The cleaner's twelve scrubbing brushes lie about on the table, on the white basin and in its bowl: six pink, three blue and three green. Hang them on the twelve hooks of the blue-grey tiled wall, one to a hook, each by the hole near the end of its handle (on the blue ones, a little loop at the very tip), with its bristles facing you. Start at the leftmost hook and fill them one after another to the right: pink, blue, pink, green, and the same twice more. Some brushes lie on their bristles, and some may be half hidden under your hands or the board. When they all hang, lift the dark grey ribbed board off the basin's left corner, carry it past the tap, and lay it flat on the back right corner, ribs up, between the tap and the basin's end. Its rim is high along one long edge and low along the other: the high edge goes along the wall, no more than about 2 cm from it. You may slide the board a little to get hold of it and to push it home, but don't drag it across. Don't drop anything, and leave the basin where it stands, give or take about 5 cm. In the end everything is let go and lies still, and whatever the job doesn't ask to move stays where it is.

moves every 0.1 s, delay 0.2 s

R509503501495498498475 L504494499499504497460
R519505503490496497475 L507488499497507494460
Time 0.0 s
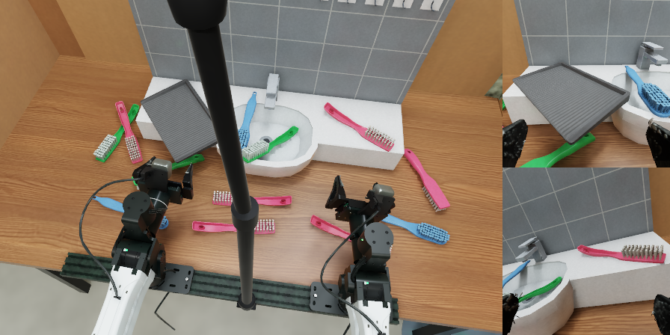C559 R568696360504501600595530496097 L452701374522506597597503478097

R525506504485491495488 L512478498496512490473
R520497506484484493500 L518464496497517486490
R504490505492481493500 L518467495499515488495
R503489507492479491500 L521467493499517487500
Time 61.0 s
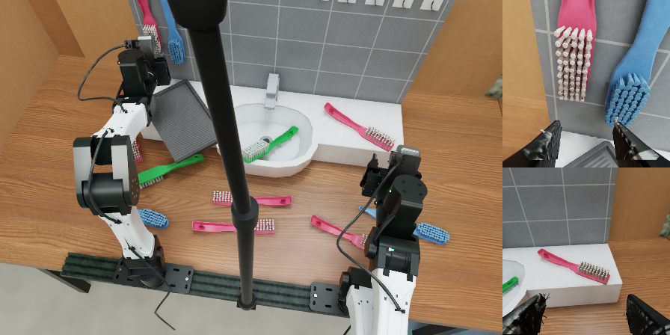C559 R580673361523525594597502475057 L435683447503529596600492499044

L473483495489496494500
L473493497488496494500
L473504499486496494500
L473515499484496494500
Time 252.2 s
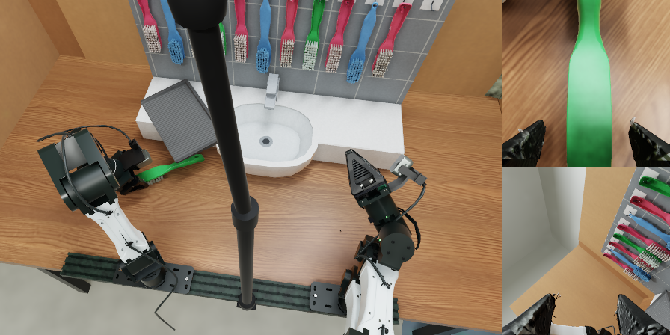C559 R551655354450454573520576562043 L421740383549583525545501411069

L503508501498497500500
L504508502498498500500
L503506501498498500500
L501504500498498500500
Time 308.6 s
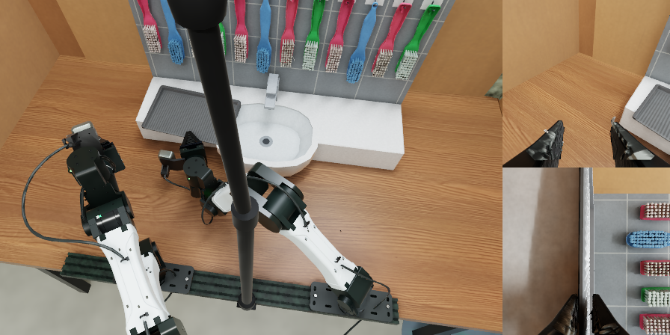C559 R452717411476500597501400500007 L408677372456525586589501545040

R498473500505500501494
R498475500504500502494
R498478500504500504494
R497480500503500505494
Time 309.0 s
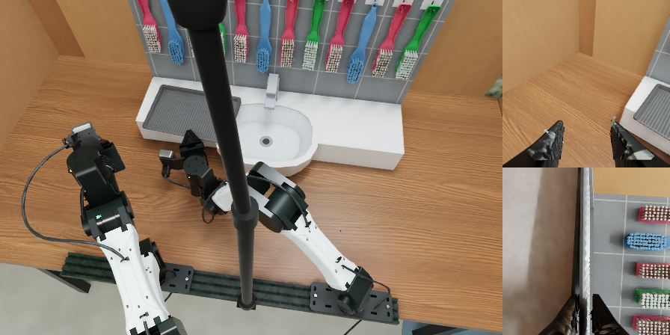C559 R453716412476500597495400499007 L408677372456525586589501545040

R496483499503499505494
R495486499502499505494
R495490499501499504494
R496494500501499503494
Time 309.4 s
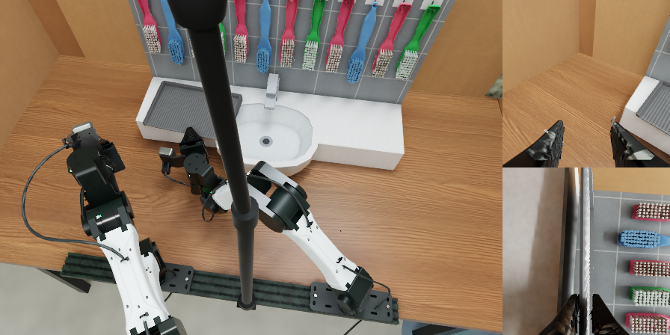C559 R453713412477498597496400497007 L408677372456525586589501545040

R497495500
R497496501
R497496501
R498497501
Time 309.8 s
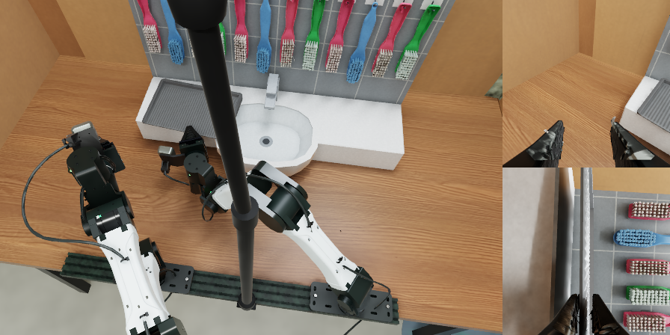C559 R453711412477497597497400497007 L408677372456525586589501545040

R498499500
hold
hold
hold
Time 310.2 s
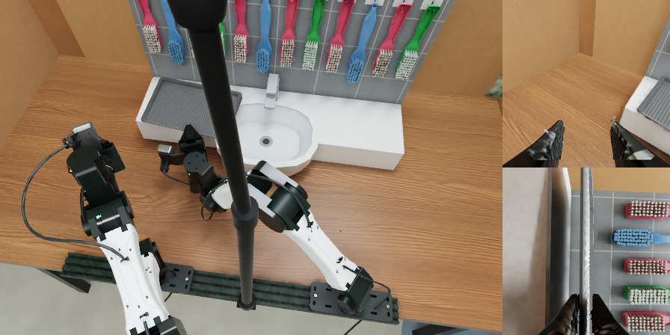C559 R453710412477496597499400496007 L408677372456525586589501545040

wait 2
R504488495
R507474489
R516456481
R523445474499499500494
R536453472498498499494
R545466473497498499494
R548490480495498497494
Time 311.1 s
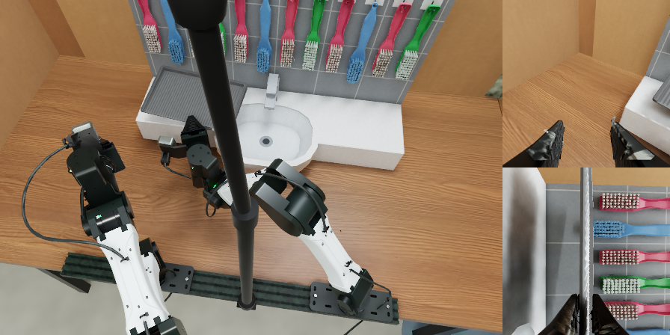C559 R458693408478494597501400495007 L408677372456525586589501545040

R545508487494497496494
R544518493494497495494
R530522495495497495494
R528519493495496496494
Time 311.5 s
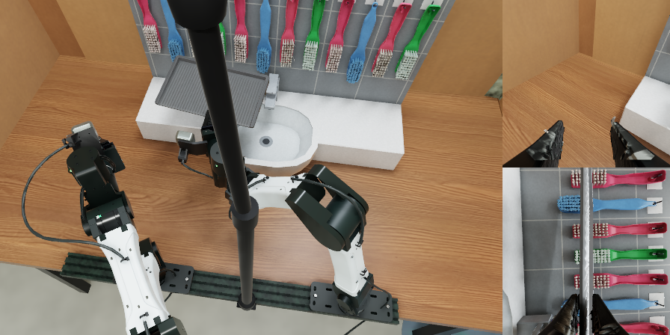C559 R474681401478494597504400495007 L408677372456525586589501545040

R532517491495495496494
R538515489495495497494
R529514493496496498494
R529516493496496497494
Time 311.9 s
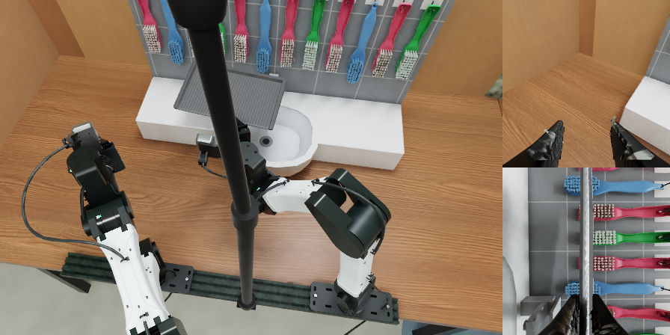C559 R486682400476497597503400497007 L408677372456525586589501545040

R531521492495495496494
R536520490494495496494
R528517493495496497494
R527517492495496498494
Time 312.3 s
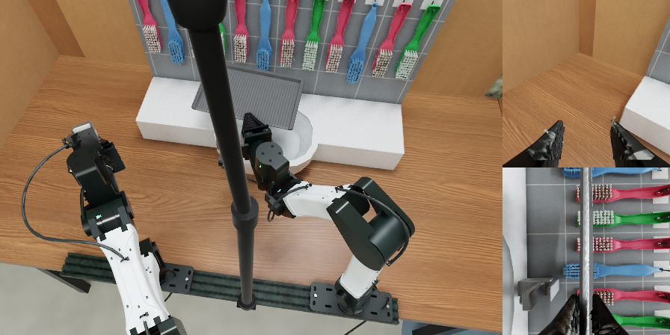C559 R498681398475497597503400498007 L408677372456525586589501545040

R530521491494495497494
R536522490493494497494
R527521492494495497494
R525520491495495498494
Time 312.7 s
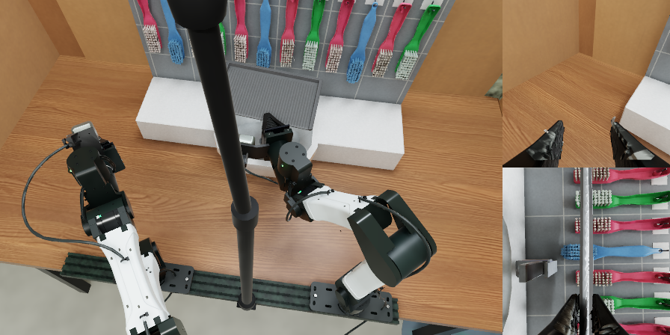C559 R510680397475498597504400499007 L408677372456525586589501545040

R527522490494494497494
R534523489493494497494
R525521492493495498494
R522521491493494498494
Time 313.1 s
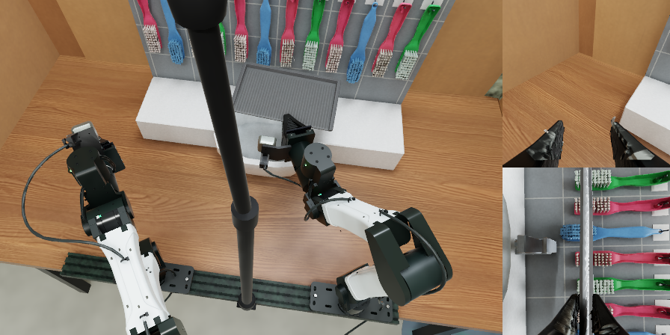C559 R522679396474499597504400500007 L408677372456525586589501545040

R525523490493493498494
R533524489492493498494
R522523491493494498494
R519523490493492499494
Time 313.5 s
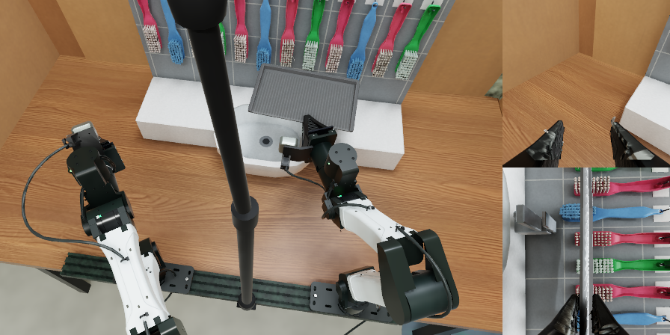C559 R534678394474500597504400501007 L408677372456525586589501545040

R522525490493492499494
R532527489492493499494
R521526491492493499494
R517531491492492499494
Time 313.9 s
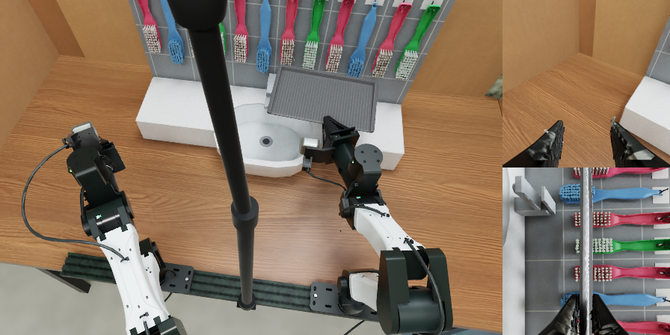C559 R546678393473500596504400501007 L408677372456525586589501545040

R519536491493491500494
R527541491492492500494
R517542494491493500494
R512549494490492501494
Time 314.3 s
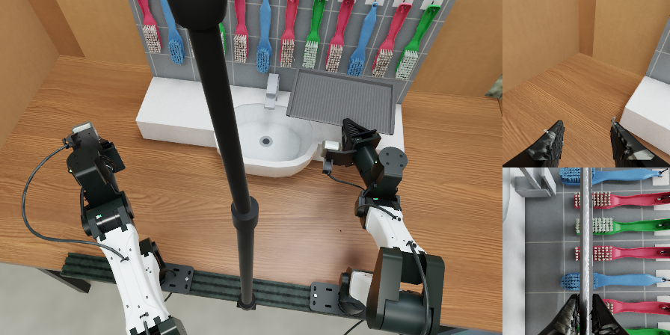C559 R558678391472500596504400501007 L408677372456525586589501545040

R513553494491492501494
R520560494490494501494
R513555494489495502494
R509553500490494502494
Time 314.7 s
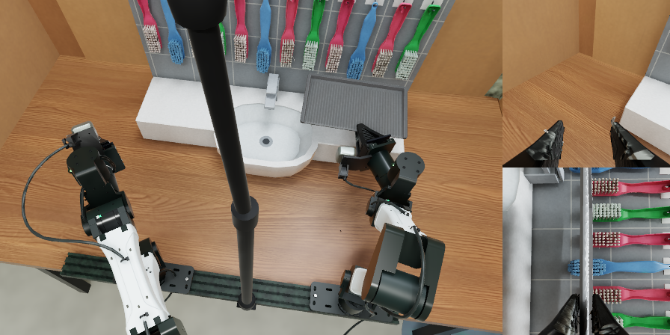C559 R567684391470500595503400501007 L408677372456525586589501545040

R508550505492494502494
R509552509491495503494
R510544509493496502494
R506528506496497501494
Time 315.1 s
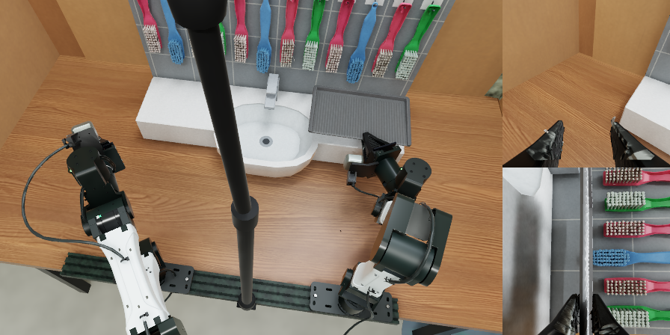C559 R573696393468504595503400506007 L408677372456525586589501545040

R502523508496497501494
R499522509495497501494
R500523510495498501494
R499524508495498501494
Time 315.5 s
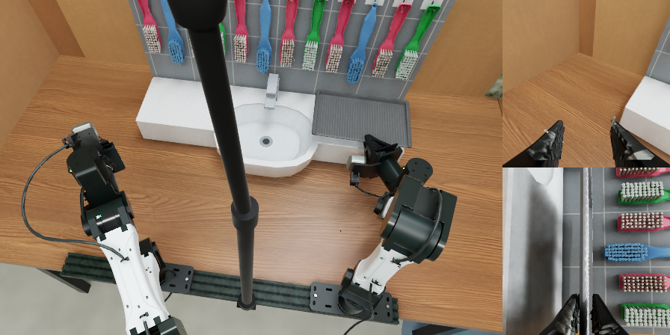C559 R576700396467505594503400507007 L408677372456525586589501545040

R498524508495498501494
R498523508495498501494
R497523508495498501494
R496523507495498501494
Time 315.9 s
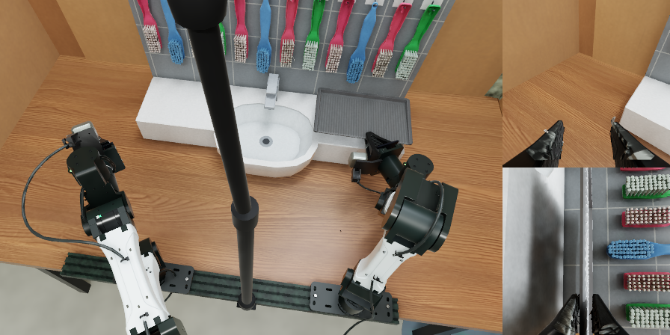C559 R577702399467506594503400507007 L408677372456525586589501545040

R495523505495498502494
R495521503495499501494
R494521501495499501494
R495520501495499501494
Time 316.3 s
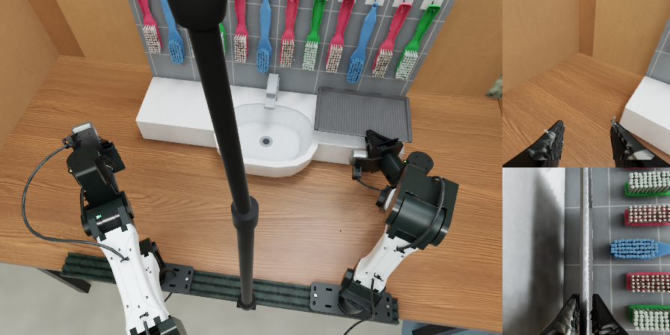C559 R578703401467505594503400507007 L408677372456525586589501545040

R495520500495499502494
R495520500495499502494
R496517500496499501494
R497511499
